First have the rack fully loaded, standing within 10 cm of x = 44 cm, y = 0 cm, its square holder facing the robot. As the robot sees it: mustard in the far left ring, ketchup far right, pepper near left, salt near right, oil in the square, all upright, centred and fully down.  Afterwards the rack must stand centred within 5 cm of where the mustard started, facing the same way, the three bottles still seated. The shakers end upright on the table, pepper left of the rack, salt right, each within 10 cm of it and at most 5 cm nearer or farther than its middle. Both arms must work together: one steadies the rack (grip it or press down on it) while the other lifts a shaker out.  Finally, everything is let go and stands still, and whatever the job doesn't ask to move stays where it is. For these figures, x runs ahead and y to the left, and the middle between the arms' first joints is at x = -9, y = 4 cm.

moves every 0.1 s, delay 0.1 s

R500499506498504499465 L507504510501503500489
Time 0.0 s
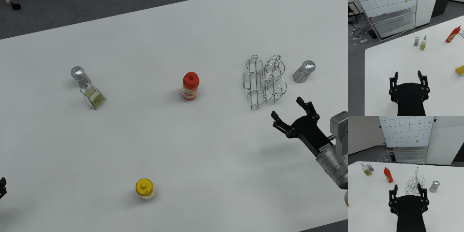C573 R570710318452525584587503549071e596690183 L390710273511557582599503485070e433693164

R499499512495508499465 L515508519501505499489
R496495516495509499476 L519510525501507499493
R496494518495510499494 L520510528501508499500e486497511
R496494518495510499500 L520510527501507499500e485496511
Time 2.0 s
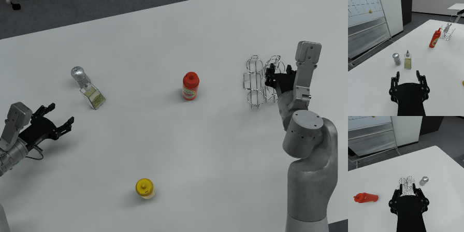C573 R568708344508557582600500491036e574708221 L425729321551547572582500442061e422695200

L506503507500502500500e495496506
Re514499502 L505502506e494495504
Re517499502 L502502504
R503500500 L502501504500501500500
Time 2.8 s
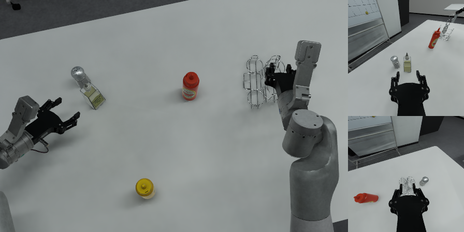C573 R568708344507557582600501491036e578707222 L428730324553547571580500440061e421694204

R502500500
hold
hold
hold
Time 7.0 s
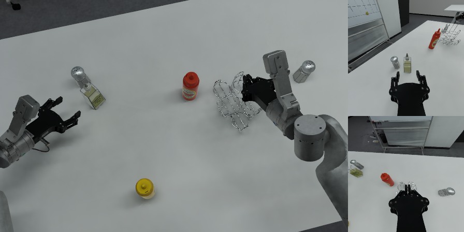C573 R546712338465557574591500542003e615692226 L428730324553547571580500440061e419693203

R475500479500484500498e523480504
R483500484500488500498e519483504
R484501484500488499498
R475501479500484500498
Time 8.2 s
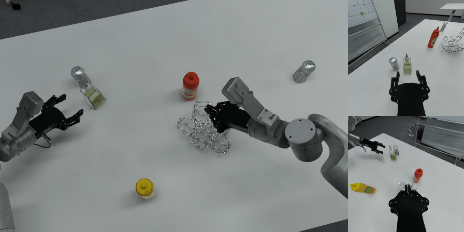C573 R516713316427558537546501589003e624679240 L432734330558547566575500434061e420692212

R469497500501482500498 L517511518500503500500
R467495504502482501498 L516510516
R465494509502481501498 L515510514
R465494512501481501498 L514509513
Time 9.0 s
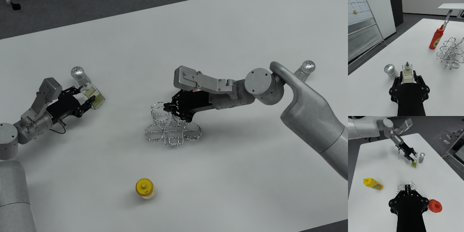C573 R491713319418558498498501600003e605679268 L438738338559547565574500433037e424691222

R474498509501485500498 L502501500499500500483e496498499
R477501508501489501498 L502502499499500500483e496498499
R486505507500495501498
R495511501 L500488499
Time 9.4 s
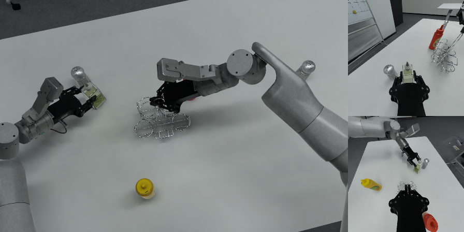C573 R484715322419558488485500599003e597678274 L439738338559547565574500433037e422691220

R498509500 L501476497
R499504500500499501528 L501471487501503500490
R500502499500500500528 L503474477500506500490
R500501499500500500521 L503481477500506500490
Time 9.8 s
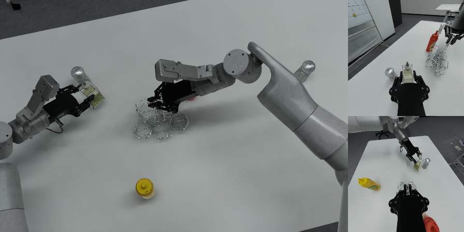C573 R484716322419557487484500599025e596678275 L439728333562547563571500430037e420690216

R500502499500500500505 L505483475500507500490
R501502499 L506484469500508499490
R501502499 L505484467500508500490
R501502500 L503491478499505500490e483488483
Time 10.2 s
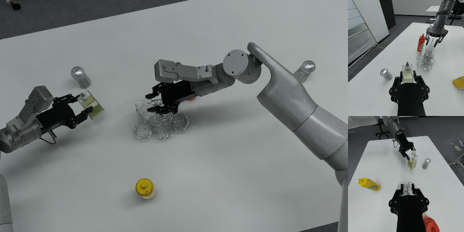C573 R484716322419557487484500599029e596678274 L442720321569546555563500422037e414688208

R506497501 L507491479499505500490e482486485
R512493501 L511489472499508501490
R515490502 L514487467500510500490
R510494501 L508492479500506499490
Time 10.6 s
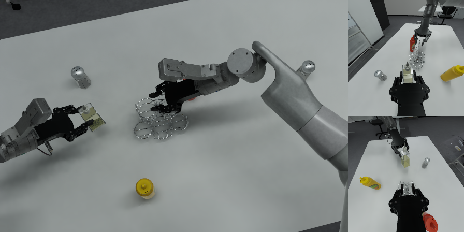C573 R488714323419557488485500599029e599677274 L445716311574547548554501416037e409684203

R513491502 L517497486499507500490e489488497
R519486503 L530499485499511500490e490488503
R524484506 L535499483500513500490
R515490504 L522499490500508499490
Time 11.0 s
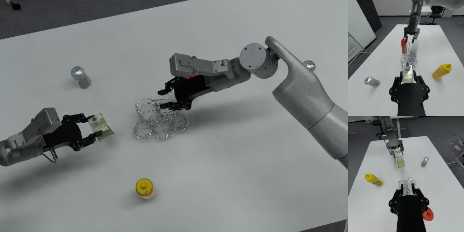C573 R495710324419557487485500599029e602675274 L455715305580547538542501409037e407682203

R517495510500500498540 L524503499499506499490
R524497516500500497540 L532507503499507500490e501497517
R530496524501501496528e509481507 L539508503500509499490e502497521
R519497516501501497509e507483506 L524506501500506500490
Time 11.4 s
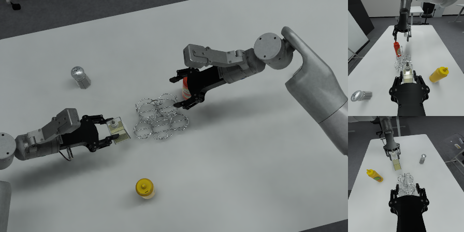C573 R504709329421560487485501599069e605671275 L466717306583547530533501406037e409683208

R519501517502501496500 L525506503499505499490
R524507519501500496500 L531509504499507499490
R529509523501501495500 L538510504499509499490e509500525
R517505516501501497500 L523505503500505499490e501494517
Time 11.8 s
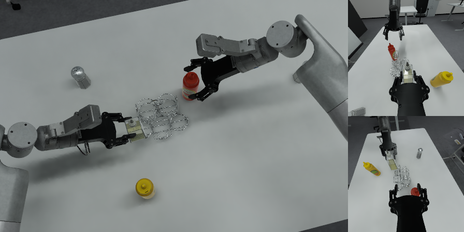C573 R513712337425565489486500599070e606667277 L477721308586547522524500403037e412683215

R514508513501500498500 L516505504
R515513512500500497500e499489507 L515509504
R515513513500500497500e499487507 L518509503499501500490
R514509513501500497500 L515506502
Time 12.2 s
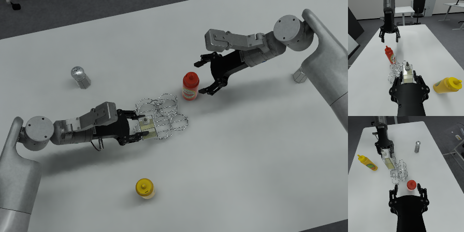C573 R518716341427568489485501599070e605665278 L482723310586547521523501403037e413683219

R510506510 L512504502e500495508
R507506506501500499500 L510505502e498494508
R506505505 L507506502
R505504504500500499500e500491504 L507505501
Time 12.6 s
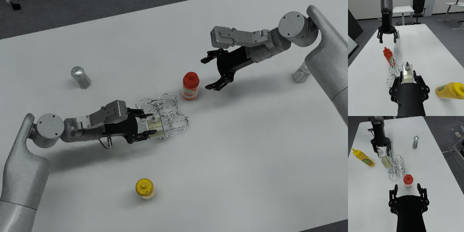C573 R522719344428569489486500599070e605662280 L486725311586547521523501403037e414683221

R504504503e500490505 L508504500
R505501506501500498500 L506504501
R504501505 L506504501
R503502503 L506503501e498495506
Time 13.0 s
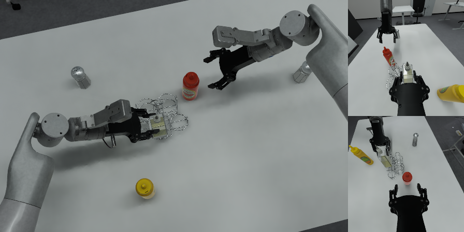C573 R523720346429570490486500599070e604661281 L488726312586547521523501403037e415683222

R503503502 L506503500e498494506
R502502502 L502503499
Re500493503 L500502499
Re501492502
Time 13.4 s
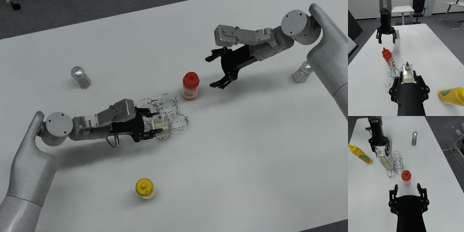C573 R524722346429570489486501599070e604660281 L490727313586547521523501403037e415682223

R501498502
R500498501
hold
hold
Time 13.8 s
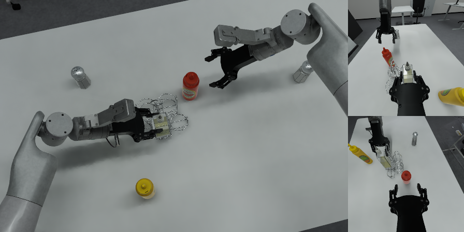C573 R524721346429570490486500599070e604659282 L490727312586547520523500403037e415682224

hold
hold
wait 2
L498502501501501495490
L496503501502501491490
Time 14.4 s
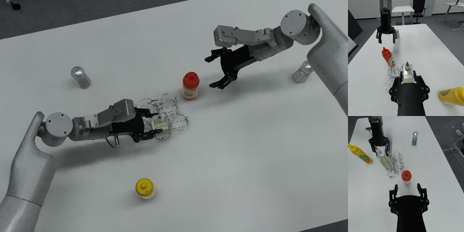C573 R524721346429570490486500599070e604659281 L489727313587544520522501403037e415683224

L496506501501500489490
L496506501501500488490
L498508501501500493490
Re501492503 L500510500
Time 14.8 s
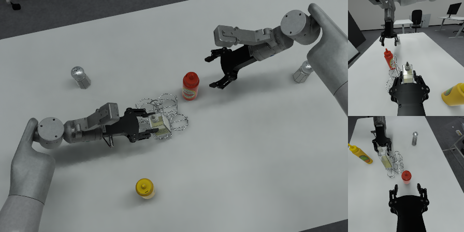C573 R524721346429570490486500599070e604658282 L487729313592532521522500403037e418685225

Re501490503 L501507499e498495505
R502499502 L499507498499501502490e495493504
R493506500 L500507500498501508490
R486515497 L506506502497500511490
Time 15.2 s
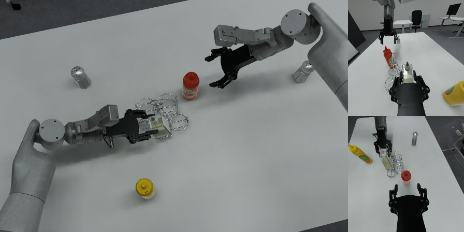C573 R523722347429570490486500599070e604657282 L487732313591536521522500402037e417683226

R481521494 L508507501498500510490
R481522494500500499500 L507509500499501508490
R482521495 L504512499499501505490
R483519495 L503511500
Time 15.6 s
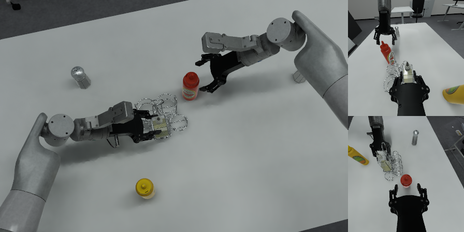C573 R515730345430571491486499599070e599661283 L489736314586547519522500402037e417682227

R485518496 L502508500500500500514
R486517496 L502503499500500500508
R492511497499500500464 L502501499500500500505
R497505498499500500464 L502501499
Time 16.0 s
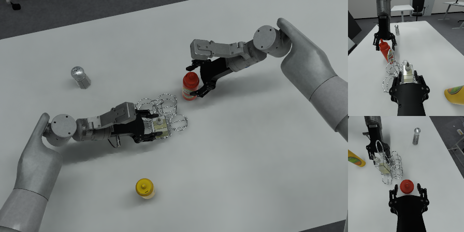C573 R511734344430570490486500599059e596663284 L489737314586547520522500402045e417683227

R500502500500500500476 L501502498
R500501499500500500493 L501502498
R500502499500500500494
R500502499500500499494
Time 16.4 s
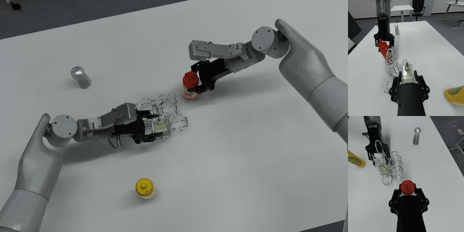C573 R510734344430570490486500599040e595663284 L489738314586547519522500402045e417683227

R501501500500500499494
R501501500500500500504 L492496499
L484491497
L475487496
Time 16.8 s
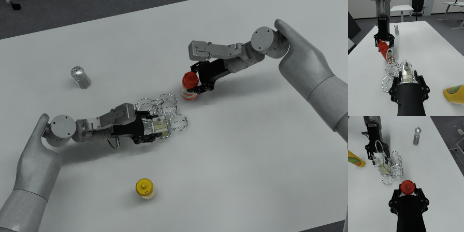C573 R510734344430570490486499599040e596662284 L485736312586547519522500402045e414681225

L472484495
R501490500e504491502 L474479482500503503525e475480485
R501480500e507487502 L478476468500506507525e470474479
R499471501501497500500 L483480464500507508517
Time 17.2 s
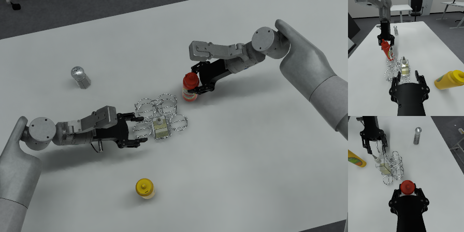C573 R511732343430571490486500599040e596661285 L477729305585551516518500402065e408676220

R497469499500495500500 L489484466500506507500
R497472499500495501500 L492487471500505507500
R497471498501492501500 L492490469499506507500
R496468496501488501500 L491492466499506507500
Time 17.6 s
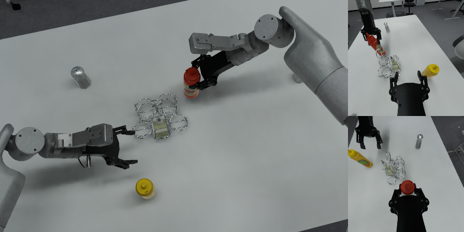C573 R511722342432571483478502597040e597656286 L474723292580559508510501400069e400668212

R495469498502488501500 L491493469500506506500
R494474497501490501500 L492496472500505506500
R495479496501492501500 L494499475499504505500e491483488
R495483496501493501500e494484506 L494500478499503504500e492484490
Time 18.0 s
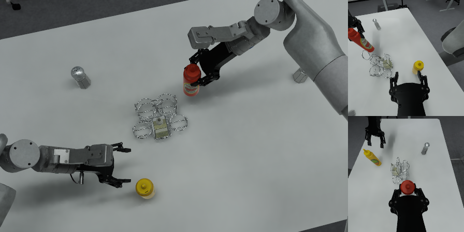C573 R510712339434570473463501593040e593651289 L471722279575566501502500400069e396662206

R496486496501494500500e494484506 L494499484500503503500
R497487499501495499500 L496499487500503503500
R496490497501496501500 L497500489500502502500
R495494496501497501500 L497500491500501502500
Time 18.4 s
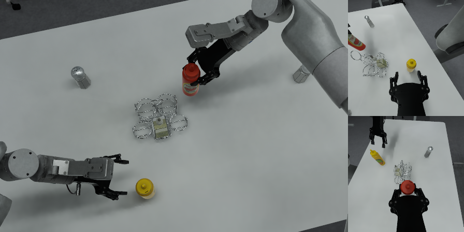C573 R509709338437571470457500590040e592647290 L470721274573569499499500400069e394659203

R496496496500497501500e498491502 L497500493
R497496496e497489503 L498500494500501501500
R498495498501498500500 L498501494
R497495497501497501500 L499501493500501501500e497491499
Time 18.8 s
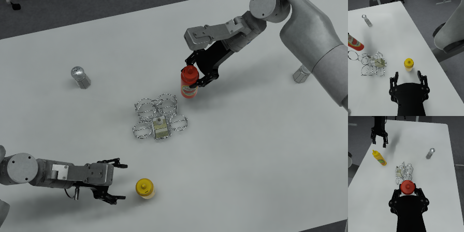C573 R509709336437571468455501589040e591645291 L469721272572570499498500400069e394657202

R496496497501497501500 L498501493e497490500
R497496498 L498499497500501501500
R498497499e498491502
R498497499e498492502
